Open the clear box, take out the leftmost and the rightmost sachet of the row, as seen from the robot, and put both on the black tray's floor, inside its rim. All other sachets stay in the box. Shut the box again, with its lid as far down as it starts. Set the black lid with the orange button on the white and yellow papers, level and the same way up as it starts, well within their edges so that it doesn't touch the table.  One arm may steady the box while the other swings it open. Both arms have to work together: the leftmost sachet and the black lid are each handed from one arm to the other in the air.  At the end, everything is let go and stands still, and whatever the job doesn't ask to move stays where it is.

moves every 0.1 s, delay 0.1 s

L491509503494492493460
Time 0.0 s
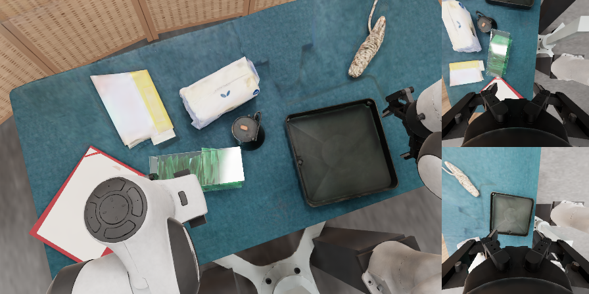C578 R595685294499600497533498405085e633599184 L475683254501600500533500406085e516599143

L483519507488485486460
L475528510483478479460
L470533514479475475460
L467536517477473473460
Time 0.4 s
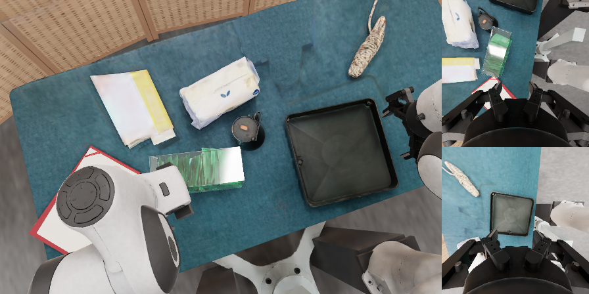C578 R595685294499600497533498405085e633599184 L472687254513599494544489411059e512596152

L468536519476473473469
L468535520475473473479
L468533520475473473488
L468532521476474474500
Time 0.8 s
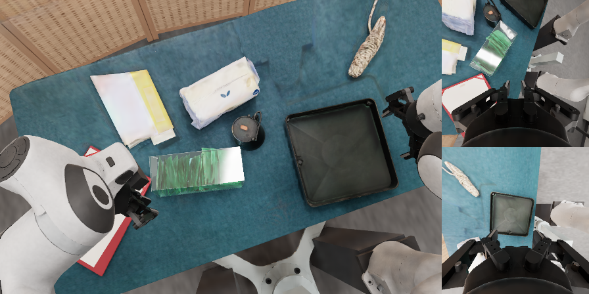C578 R595685294499600497533498405085e633599184 L463697257540590482559459430025e499591177

L467532521476474474500
L467532521477474474500
L467532521477474473500
L466532521477474473500
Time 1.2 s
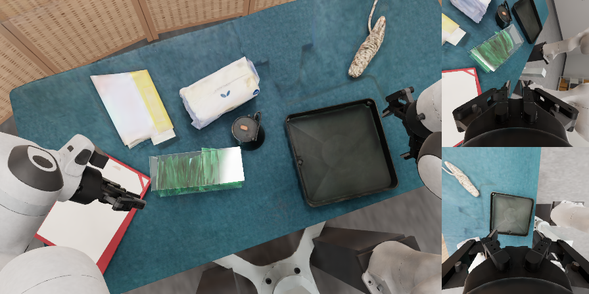C578 R595685294499600497533498405085e633599184 L456704260563575479561435454024e486596199

L465532521477474473500
L465532521478475473500
L466532520478475474500
L469532520479477474500
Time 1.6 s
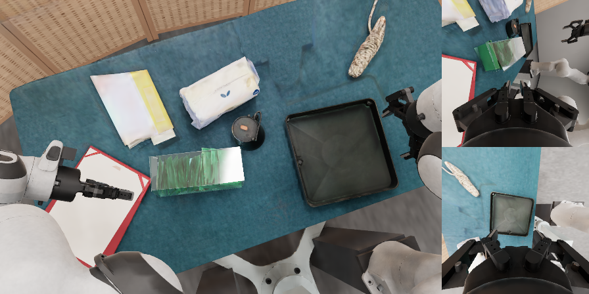C578 R595685294499600497533498405085e633599184 L446714265586549488548413488024e467612217

L472531519480478475500
L481530518482480478500
L490529517484483480500
L513525515488489485500
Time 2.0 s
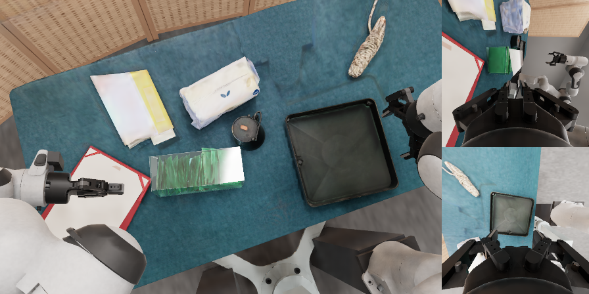C578 R595685294499600497533498405085e633599184 L440724269596528503527405514024e454628224

L533522513492494490500
L531512511496497494500
L524504508497498497500
L512500505498498499500
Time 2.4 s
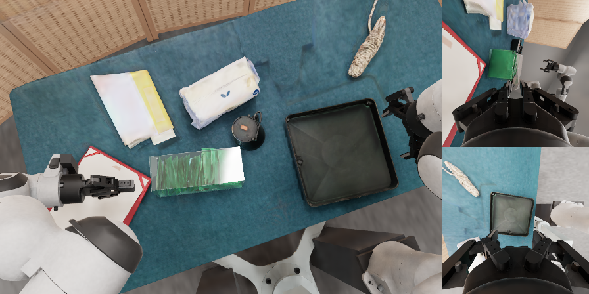C578 R595685294499600497533498405085e633599184 L446731272598518507516404522024e451635227

L505498503498498500500
L502498502498497500500
L502498502498497500500
L502497501
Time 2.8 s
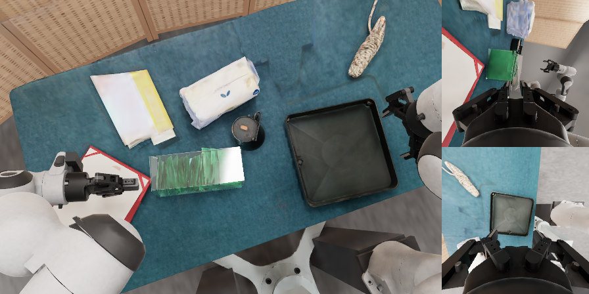C578 R595685294499600497533498405085e633599184 L447731273598518506516404523024e452635228

L502497500
L502498500
hold
hold
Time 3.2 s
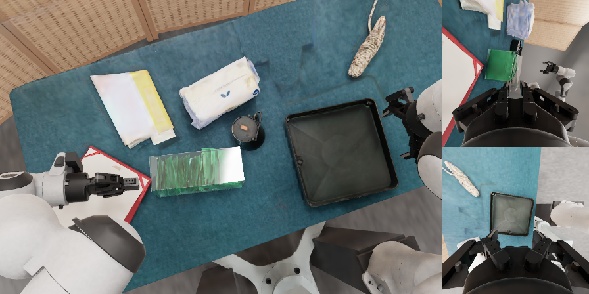C578 R595685294499600497533498405085e633599184 L448731273598518508515404524024e452634227

hold
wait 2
L508500498
L516499496501499500500
L523499496
